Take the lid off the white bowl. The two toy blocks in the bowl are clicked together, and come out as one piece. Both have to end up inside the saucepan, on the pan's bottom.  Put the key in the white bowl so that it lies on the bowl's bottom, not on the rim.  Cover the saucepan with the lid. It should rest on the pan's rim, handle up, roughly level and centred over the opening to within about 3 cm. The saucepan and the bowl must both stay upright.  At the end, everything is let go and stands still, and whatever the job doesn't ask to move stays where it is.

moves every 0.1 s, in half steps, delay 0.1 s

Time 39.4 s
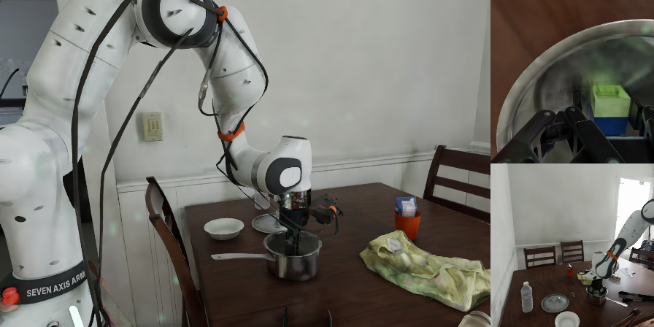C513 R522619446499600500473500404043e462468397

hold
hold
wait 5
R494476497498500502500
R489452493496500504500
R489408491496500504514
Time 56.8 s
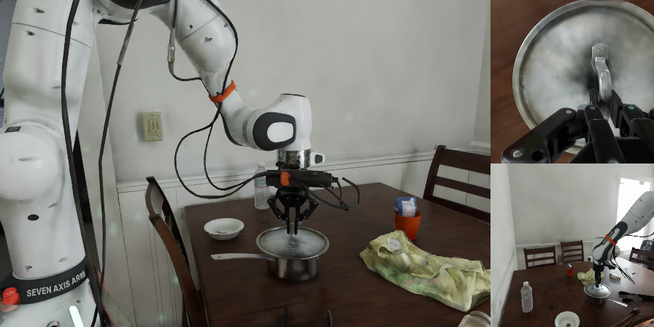C513 R522594445498600499401499516012e443454400

R498498498
R498498498
R498498498
R496498496
R496496496
R496496496
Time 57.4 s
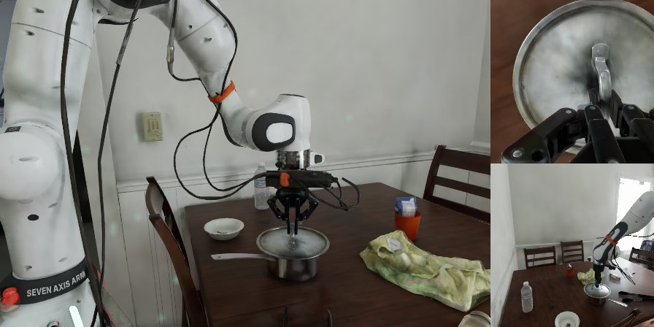C513 R522594445500600500401500516012e443454400

R496498496
R496498498
R498498498
R498496500
hold
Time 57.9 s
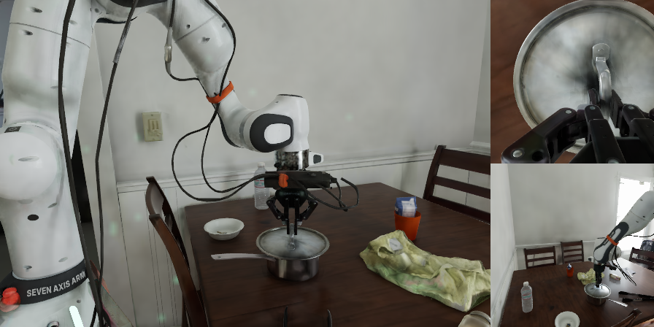C513 R521594445501600501401501516012e442454399

R498496502
R498496502
R498496502
R498498502
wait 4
R500498500498500502530
R500498500498500502530
R502498500498500502529
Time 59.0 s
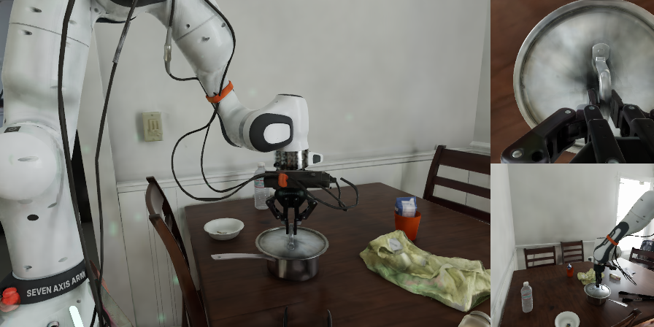C513 R521593445500600500401500515018e442454399

R502500502500500502519
R504504502500500502511
R504506502
R504506502
R502506504
